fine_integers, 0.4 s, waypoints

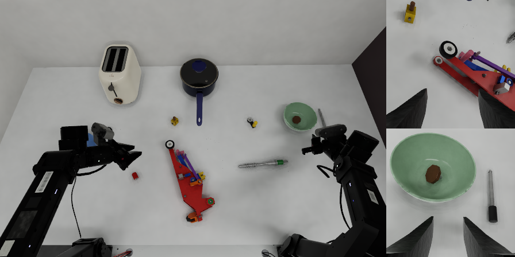R 378 -445 86, 77 -2 -64, 14 -97 20, 29. L 301 191 149, 36 -71 -60, -60 -67 44, 45. Camera 56 -1 805, 44 1 -90, 0 -100 -1
37832,-44480,8612,27201,3196,12634,2927,30108,19125,14912,22574,-6021,7685,4495

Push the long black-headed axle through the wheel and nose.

41484,-53181,5225,29306,38,11333,2968,30207,19038,15222,22399,-6149,7888,4602
